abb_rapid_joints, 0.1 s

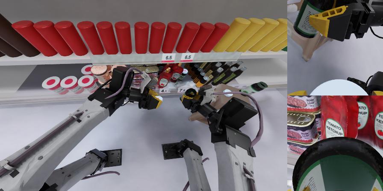R joints -34 42 34 -23 -46 -21, 264 -263 200, 90 27 -35, 28 -96 -3, 44. L joints -31 82 63 -14 62 -1, 236 -82 242, -12 -96 -26, -86 -3 50, 46. Camera 77 11 572, 48 -8 -87, -9 -100 4
T_ROB_R: MoveAbsJ [-34.0,42.2,34.5,-23.0,-46.1,-21.5], vmax, fine, tool0;
T_ROB_R: g_MoveTo 43.7;
T_ROB_L: MoveAbsJ [-31.1,82.5,63.0,-13.9,62.4,-1.1], vmax, fine, tool0;
T_ROB_L: g_MoveTo 45.6;

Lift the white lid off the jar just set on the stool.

T_ROB_R: MoveAbsJ [-36.0,45.8,38.6,-17.9,-33.8,-12.9], vmax, fine, tool0;
T_ROB_R: g_MoveTo 32.9;
T_ROB_L: MoveAbsJ [-32.6,84.0,63.5,-6.9,64.1,-18.2], vmax, fine, tool0;
T_ROB_L: g_MoveTo 33.7;
